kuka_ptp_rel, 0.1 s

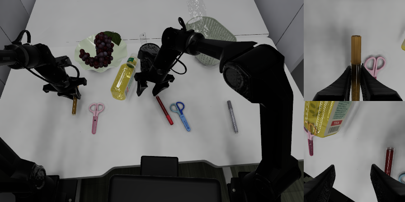R joints 34 126 -91 29 63 -2, 313 7 86, -19 39 -90, 29 -86 -43, 57. L joints -1 102 -54 -16 44 6, 310 264 65, 5 -19 -98, 8 -98 20, 14. Camera -114 -1 697, 54 -1 -84, -1 -100 1

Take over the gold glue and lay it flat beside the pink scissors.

R: PTP_REL {A1 0.40, A2 0.09, A3 -0.15, A4 -1.77, A5 0.25, A6 1.08}
R: GRIP(58.4)
L: PTP_REL {A1 0.41, A2 -0.61, A3 1.39, A4 1.75, A5 -0.60, A6 -0.39}
L: GRIP(0.0)
